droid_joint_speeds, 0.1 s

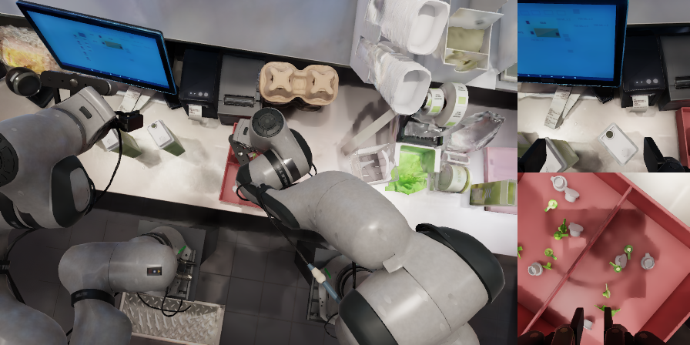R joints 45 10 -3 -140 0 148 -83, 356 16 95, -2 -2 -100, 82 56 -3, 23. L joints 8 -63 3 -162 -1 126 11, 348 366 395, 46 2 -89, 0 -100 -3, 89. Camera 183 15 1104, 11 2 -99, 16 -99 0

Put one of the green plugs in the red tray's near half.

[-0.02, 0.09, 0.03, 0.02, 0.03, 0.07, -0.26, 0.75, 0.00, 0.00, 0.00, 0.00, 0.00, 0.00, 0.00, 0.00]
